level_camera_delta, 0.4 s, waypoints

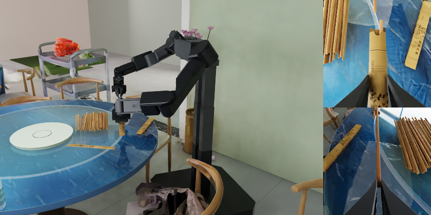R -290 682 2055, 12 58 -80, -99 0 -15, 6. L -233 705 1692, -8 77 63, 99 -1 13, 28. Base. Camera 813, 0 34 94, 100 0 0

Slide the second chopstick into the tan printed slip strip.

R500500500500500500494 L500497501500500501494 B500500500
